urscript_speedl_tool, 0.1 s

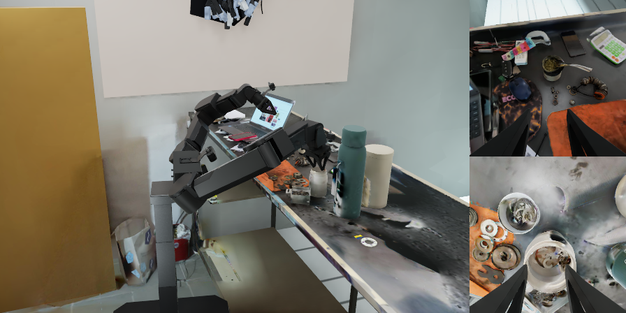R 332 636 1632, 21 96 17, 61 0 -79, 42. L 188 532 2095, 76 64 11, 14 1 -99, 40. Base. Camera 756, 0 34 94, 100 0 0

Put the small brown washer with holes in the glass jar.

speedl(in_tool([-0.009, 0.016, 0.028, -0.01, -0.06, 0.04]), a=5) # right
rq_move(150) # right
speedl(in_tool([0.000, 0.000, 0.000, 0.00, 0.00, 0.00]), a=5) # left
rq_move(154) # left
set_base([0.000, 0.000, 0.00])
